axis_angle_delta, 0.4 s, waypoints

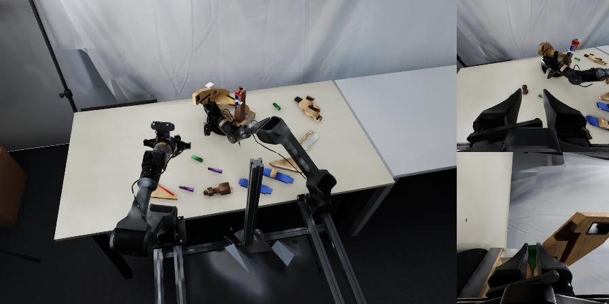R 543 64 114, 89 46 3, -7 6 100, 15. L 245 226 264, 84 -22 -50, -27 -96 -2, 37. Camera -560 166 1146, 62 -12 -78, -18 -98 0

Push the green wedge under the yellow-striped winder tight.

right position: -0.2 -0.2 0.2; rotation: 0.05 0.22 0.97 6.9; gripper: 0.0
left position: -0.1 0.1 -0.5; rotation: 0.00 0.96 0.27 1.2; gripper: 3.7
